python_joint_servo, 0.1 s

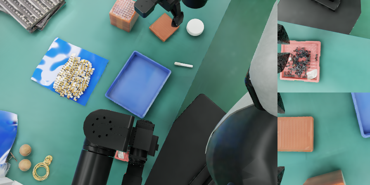R joints -46 -40 63 -96 30 50 82, 455 -224 60, 0 0 -100, 100 -2 0, 92. L joints -32 47 -60 -119 -47 -89 -87, 193 168 70, -1 0 -100, 87 49 -1, 14. Camera 165 212 956, 17 -18 -97, -73 -69 0
right.servo_j([-0.797, -0.692, 1.108, -1.678, 0.519, 0.873, 1.435])
right.gripper.move(0.092)
left.servo_j([-0.554, 0.827, -1.042, -2.078, -0.819, -1.550, -1.518])
left.gripper.move(0.014)

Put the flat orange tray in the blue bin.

left.servo_j([-0.584, 0.837, -1.068, -2.098, -0.861, -1.551, -1.466])
left.gripper.move(0.013)
